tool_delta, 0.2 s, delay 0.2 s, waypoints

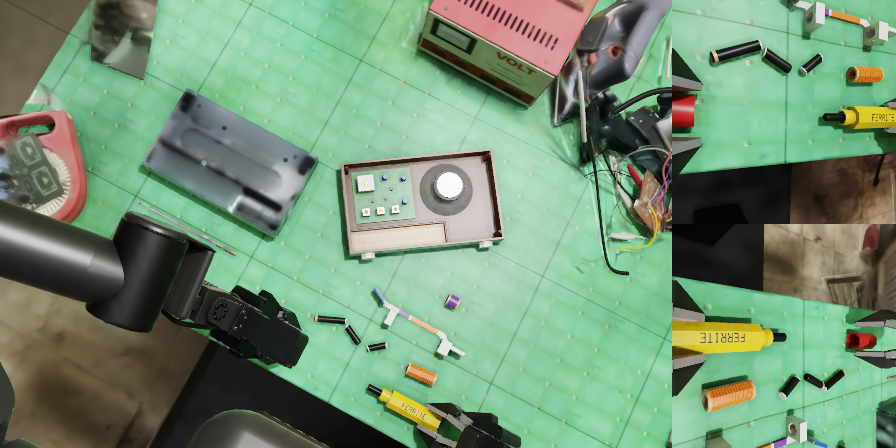R 140 1038 -115, -63 71 33, 46 0 89, 25. L -77 1035 1, 46 86 -24, -46 -1 -89, 36. Camera 1059, 0 99 16, 100 0 0

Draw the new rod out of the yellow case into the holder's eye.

R500500500499500501475 L603503544500493501483
